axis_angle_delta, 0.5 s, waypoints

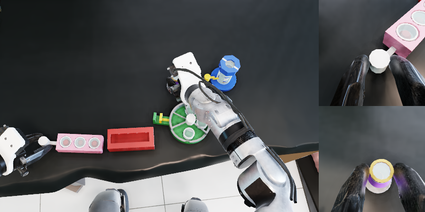R 418 -21 53, 66 39 -64, 49 -87 -3, 25. L 224 288 36, 60 -48 -64, -65 -76 -5, 22. Camera 91 -8 723, 35 3 -94, 9 -100 0

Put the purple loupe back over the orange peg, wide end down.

right position: -0.1 0.0 -1.8; rotation: -0.87 0.48 0.13 0.6; gripper: 0.0
left position: 0.0 0.0 0.0; gripper: 0.0
